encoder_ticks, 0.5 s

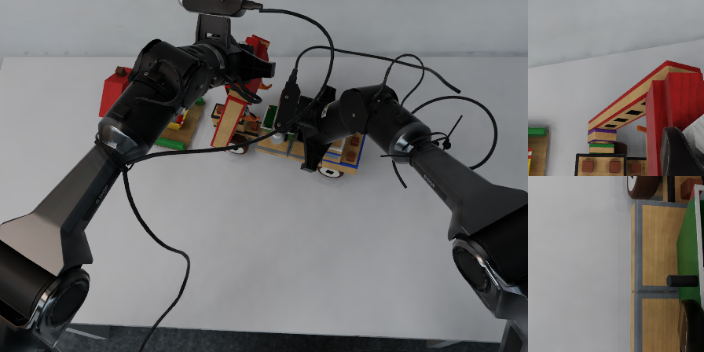R joints 28 115 -89 19 43 -60, 414 -21 112, 29 41 -87, 95 -25 19, 2. L joints -29 104 -101 8 46 -19, 464 67 269, 66 -26 -71, -28 -95 9, 21. Camera 1 -6 849, 41 6 -91, 1 -100 -6
2369,3355,1031,2269,2540,1362,2,1716,3232,904,2142,2568,1827,21

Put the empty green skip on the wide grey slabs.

2367,3355,1031,2269,2540,1362,18,1717,3237,897,2139,2582,1831,0
